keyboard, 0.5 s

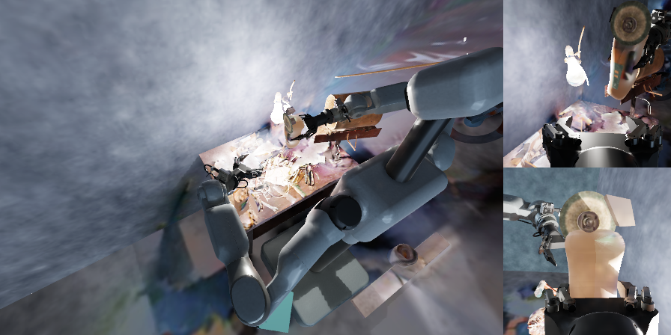R 169 716 705, -92 29 -26, -32 -18 93, 72. L 22 772 600, 55 28 79, 83 -2 -56, 89. Camera 1192, 0 81 58, 100 0 0

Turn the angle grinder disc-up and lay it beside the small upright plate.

R> w1 x41 L> d77 r33 w64 i8 e23 j2
